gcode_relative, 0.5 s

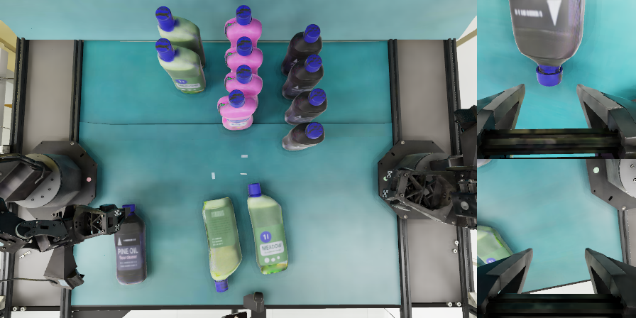R -29 -295 240, 0 0 -100, -27 -96 0, 55. L -77 293 64, 7 -35 -93, -2 94 -35, 55. Camera -2 3 701, 8 -1 -100, 0 -100 1

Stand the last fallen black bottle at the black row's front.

T2 G91 G1 X5.1 Y-8.3 Z-32.5 A-0.6 B0.6 C-0.1 S55.4
